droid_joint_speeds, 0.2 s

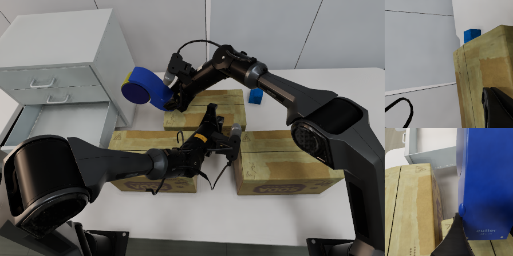R joints 32 132 -114 47 52 -67, 400 124 219, 5 75 -65, 99 -14 -9, 58. L joints -60 109 -48 -46 -35 112, 339 -20 187, 81 -41 -43, -42 10 -90, 0. Camera -11 9 705, 53 8 -84, 3 -100 -8

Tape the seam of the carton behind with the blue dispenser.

[-0.08, -0.65, 0.71, -0.79, -0.36, 1.39, 0.83, 0.00, 0.00, 0.00, 0.00, 0.00, 0.00, 1.00]
